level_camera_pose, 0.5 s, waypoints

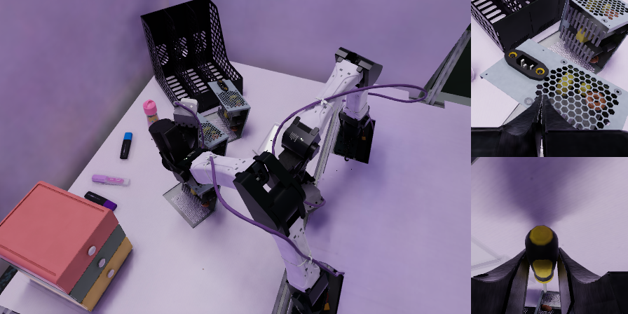R 141 896 585, 3 100 5, -84 6 -54, 26. L -124 773 690, 17 20 96, 98 2 -18, 0. Camera 942, 0 80 60, 100 0 0
R535724396503600505416506446026 L469693422517520596598502482000

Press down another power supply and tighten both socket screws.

R522696404481589458402479499000 L469694422516521596599499483000
